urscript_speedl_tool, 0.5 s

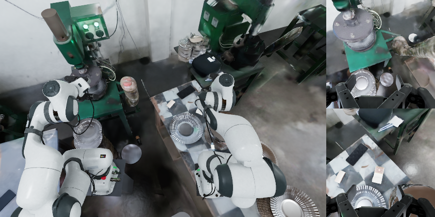R 325 948 629, 8 93 37, 96 3 -28, 90. L -437 862 556, 0 89 46, 100 2 -4, 90. Camera 1245, 1 87 49, 100 -1 0

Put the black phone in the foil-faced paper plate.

speedl(in_tool([0.025, -0.060, 0.103, -0.07, -0.12, 0.22]), a=5) # right
rq_move(0) # right
speedl(in_tool([0.000, 0.000, 0.000, 0.00, 0.00, 0.00]), a=5) # left
rq_move(0) # left
